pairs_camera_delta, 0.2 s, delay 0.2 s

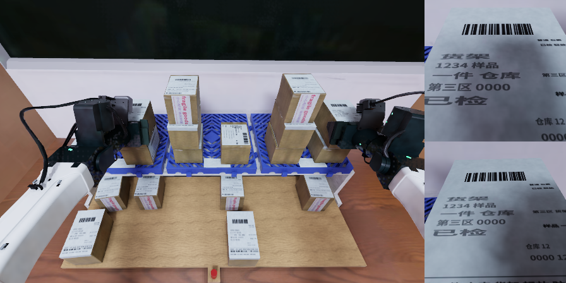R 388 -46 588, 2 -43 90, 100 2 -2, 77. L -236 -46 591, 1 -34 94, 100 0 -1, 77. Camera 713, 0 -71 -70

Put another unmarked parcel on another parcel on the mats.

R: position x=-2 y=-1 z=-4 rotation rx=+0.3 ry=-0.6 rz=-0.5 grip=-41 | L: position x=+1 y=-1 z=-3 rotation rx=+0.1 ry=+0.4 rz=+0.1 grip=-41
